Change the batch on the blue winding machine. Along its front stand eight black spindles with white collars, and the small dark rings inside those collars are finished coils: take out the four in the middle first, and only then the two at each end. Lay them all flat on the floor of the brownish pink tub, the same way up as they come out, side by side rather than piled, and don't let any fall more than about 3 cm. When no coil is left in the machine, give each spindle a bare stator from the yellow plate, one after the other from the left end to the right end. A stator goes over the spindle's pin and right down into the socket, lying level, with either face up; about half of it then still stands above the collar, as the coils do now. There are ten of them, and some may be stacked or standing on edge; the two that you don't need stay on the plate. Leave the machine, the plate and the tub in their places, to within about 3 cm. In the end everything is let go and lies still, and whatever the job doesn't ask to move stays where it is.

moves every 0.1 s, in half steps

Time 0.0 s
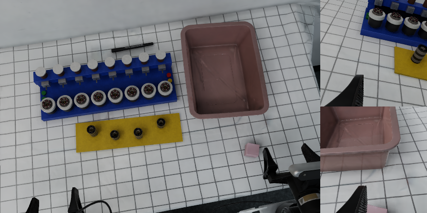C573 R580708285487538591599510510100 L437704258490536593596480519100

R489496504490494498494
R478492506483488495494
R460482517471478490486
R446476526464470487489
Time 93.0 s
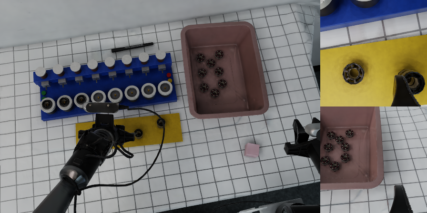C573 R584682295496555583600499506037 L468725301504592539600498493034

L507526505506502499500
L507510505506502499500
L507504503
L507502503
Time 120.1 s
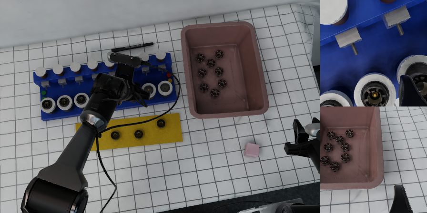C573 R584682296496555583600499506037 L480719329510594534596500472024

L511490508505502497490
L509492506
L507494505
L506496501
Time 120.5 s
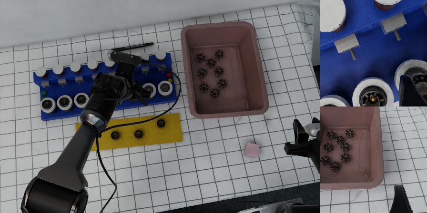C573 R584682296496555583600499506037 L480718330511593535596499471024

L504498501
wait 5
L500510498498500500490
L503520496496500501490
L501524496
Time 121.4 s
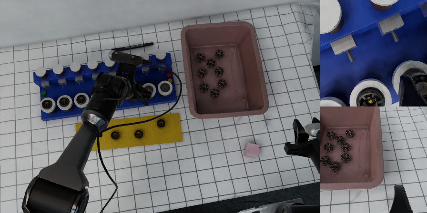C573 R584682296496555583600499506037 L481719330512593535596499471024

L501524496494500501490
L498520498
L498518498
L498512500496498501490
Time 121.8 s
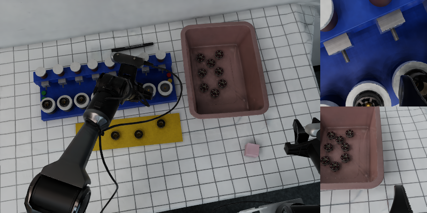C573 R584682296496555583600499506037 L481721330512594533596499471024

L498510502
L496510499
L496510497
L496510497
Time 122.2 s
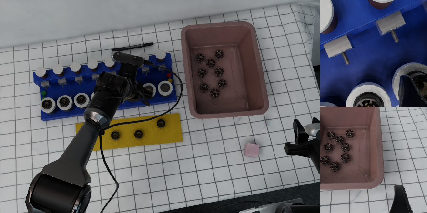C573 R584682296496555583600499506037 L481721331511594533596499471024

L496510497
L496510497
L496508497
L496508497
L496508497
L498508498
L498508498
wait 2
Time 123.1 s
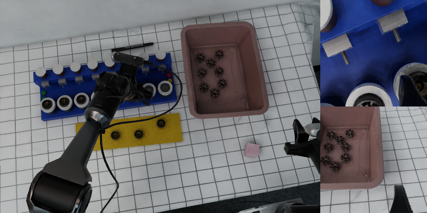C573 R584682296496555583600499506037 L481723331511594532596498471024

hold
L498498498500500500514
L498498498500500500511
L497486493500500500506
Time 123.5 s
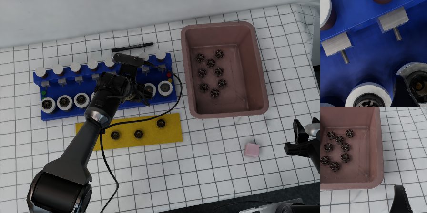C573 R584682296496555583600499506037 L481723330511594532596498471034

L496470489
L493452482
L494438478
L525442456504504499500
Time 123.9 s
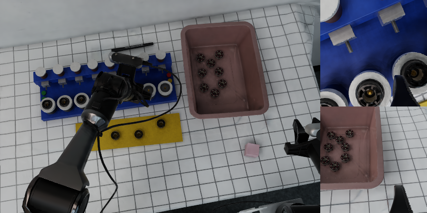C573 R584682296496555583600499506037 L481718328511594531596498471034

L556452433507506497500
L599480417511510496500
L626502418518512493500
L607546441518510493500
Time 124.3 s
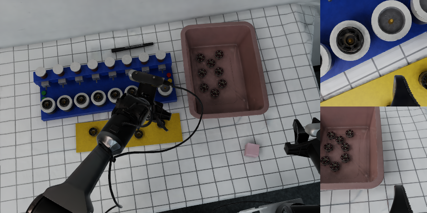C573 R584682296496555583600499506037 L494716315514594532595497467034

L578580464513506494500
L539574487509502498500
L516562501506500499500
L507528507506500499500
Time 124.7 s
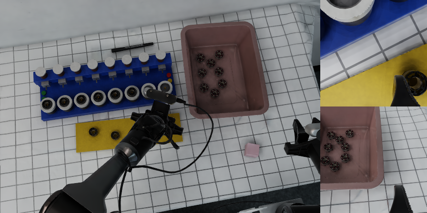C573 R584682296496555583600499506037 L503730309515592535594498466034

L506506509507502497500
L507494507507502497500
L507492505507504497500
L505492505
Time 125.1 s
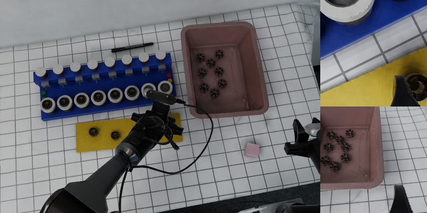C573 R584682296496555583600499506037 L503732310516592536594497466034

L505490505
L503490505
L504492503
L502492500
